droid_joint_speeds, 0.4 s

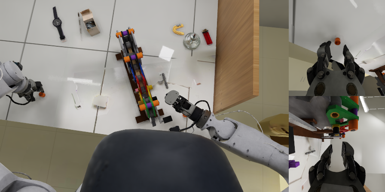R joints -29 -34 -17 -97 -125 40 -5, 372 -56 162, 44 90 -2, 2 1 100, 29. L joints 156 35 -104 -77 -66 16 -30, 349 513 53, 1 0 -100, 62 -78 0, 36. Camera 177 14 1030, 21 2 -98, 11 -99 0

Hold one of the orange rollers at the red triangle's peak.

[0.00, 0.00, 0.00, 0.00, 0.00, 0.00, 0.00, 0.76, 0.22, 0.06, -0.08, 0.12, -0.06, -0.07, 0.05, 0.69]
